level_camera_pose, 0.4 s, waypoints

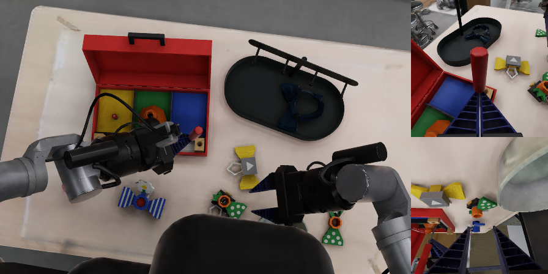R 109 1133 67, -61 79 -5, 9 1 -100, 41. L -37 1128 207, 78 54 31, 34 4 -94, 4. Camera 1222, 0 98 18, 100 0 0
R527783267439579495509501400041 L491782302578554531534504406004

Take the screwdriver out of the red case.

R527783267438579495510501400042 L492781302583543534537502407000
